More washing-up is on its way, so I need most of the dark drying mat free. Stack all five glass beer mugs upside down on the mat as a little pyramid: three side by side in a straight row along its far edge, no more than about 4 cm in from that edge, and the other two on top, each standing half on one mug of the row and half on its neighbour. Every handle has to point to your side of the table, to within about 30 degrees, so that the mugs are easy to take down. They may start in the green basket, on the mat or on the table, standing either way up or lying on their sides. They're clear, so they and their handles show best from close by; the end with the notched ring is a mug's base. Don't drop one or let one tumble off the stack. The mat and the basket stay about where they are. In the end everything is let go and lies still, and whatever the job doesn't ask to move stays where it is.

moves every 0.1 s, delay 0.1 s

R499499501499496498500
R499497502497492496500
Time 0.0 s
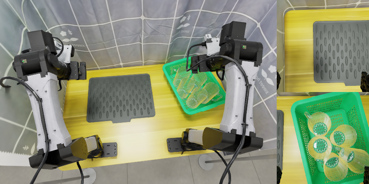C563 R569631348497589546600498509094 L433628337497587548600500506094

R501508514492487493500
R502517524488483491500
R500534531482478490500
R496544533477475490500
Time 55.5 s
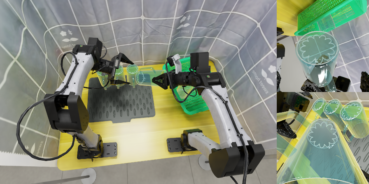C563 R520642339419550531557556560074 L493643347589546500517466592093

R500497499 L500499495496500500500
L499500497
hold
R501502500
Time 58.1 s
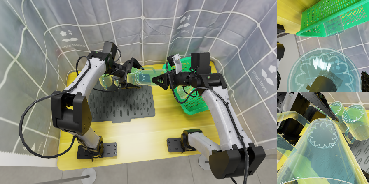C563 R520641339419549531557555561074 L505650346588547495520473594093

L510496499506500499500
L507496498505500499500
L503496498505499500500
L501495500505499500500
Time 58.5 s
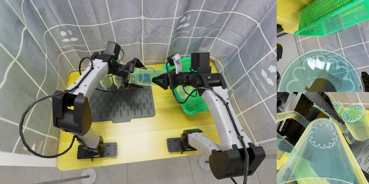C563 R520641339419549531557555561074 L508651346588547495520473594093

L500495500505499500500
L500494500505499500500
L500494499505499500500
L500495499505500500500
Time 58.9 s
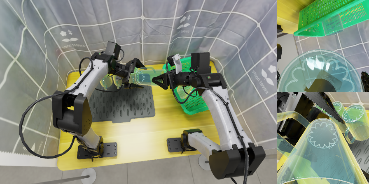C563 R520641339419549531557555561074 L508650346588547496520471594094

L500497500503500500500
hold
hold
hold
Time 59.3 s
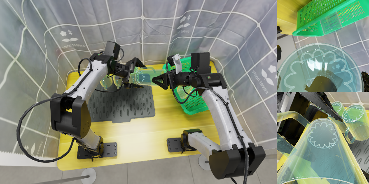C563 R520641339419549531557555561074 L508649346588547497519468593094

hold
hold
L500501500500500500466
L499502500500500500467
L499502500500500500482
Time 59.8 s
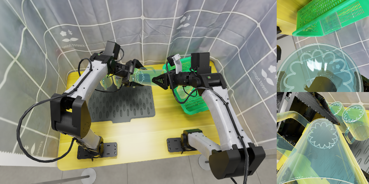C563 R520641339419549531557555561074 L508649346588547498519468593075

L499501500500500500489
R500499500500500500521 L499501500500500500489
R500499500500500500522 L499501500500500500489
R500499500500500500516
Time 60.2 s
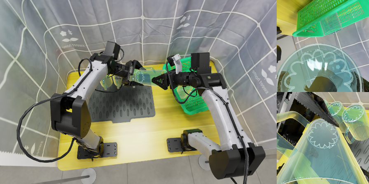C563 R520641339419549531557555561093 L508650346588548498519469593071

L500497501
R505494493499498501500 L500497501
R510489486499496501500 L501497500
R515484483499496501500 L496497502501501497490
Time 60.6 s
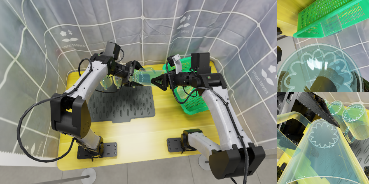C563 R521641338419549531557555561094 L508650345588548498519469593071

R518479484500496502500 L491497504502502497490
R520479483494502504500 L482504509506502501490
R521480481487508507500 L476511514510502505490
R528485484475521509500 L473507522524504512490
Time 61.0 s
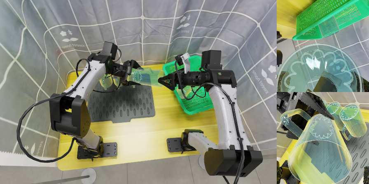C563 R528636336419549532558556559094 L504651347588548501520463591071

R534490490465533510500 L472503531537505519490
R538496496456541514500 L475491534548508525490
R539503500451546516500 L477482534555509529490
R540512504448548518500 L477472535559510532490
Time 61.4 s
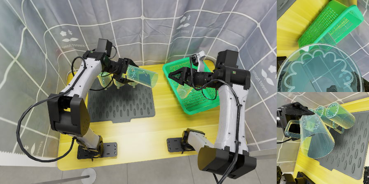C563 R540633336427553543565573522094 L497653354578561513532442575071

R540518507446549519500 L475463537562510534490
R541523509446550519500 L476457540563510537490
R542526511447551518500 L476454543562509539490
R544531511448552517500 L475449544562508541490
